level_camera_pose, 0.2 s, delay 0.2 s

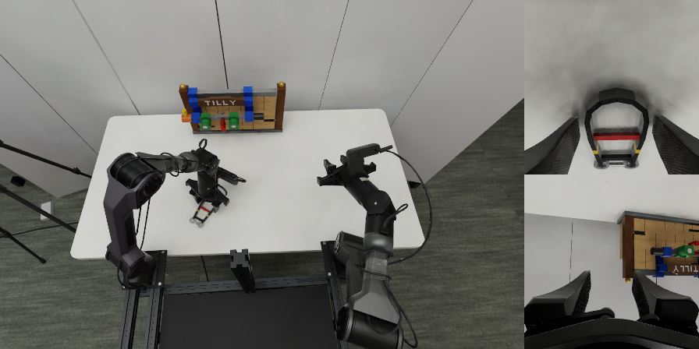R 210 697 416, -24 49 84, -96 0 -28, 46. L -196 920 374, -13 96 -23, 88 0 -48, 65. Camera 936, 0 88 47, 100 0 0
R553674354476549584404500472046 L451730343487596477588500452065

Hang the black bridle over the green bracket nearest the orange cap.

R552674354476550584404500472046 L451730343487596477588500452010
